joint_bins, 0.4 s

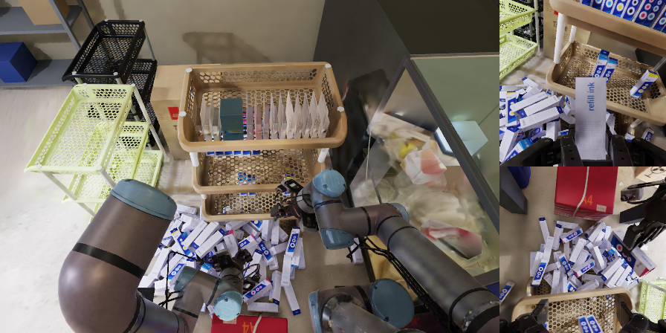R joints 97 -110 145 -132 -75 8, 283 -148 114, 10 26 -96, -3 96 26, 88. L joints -18 -66 149 -155 -47 47, 216 38 -33, 71 -1 -71, 23 -94 24, 38. Camera -114 -22 1028, 56 0 -83, -1 -100 -1

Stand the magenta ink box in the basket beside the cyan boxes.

126 157 122 133 155 71 255 128 128 128 128 128 128 1
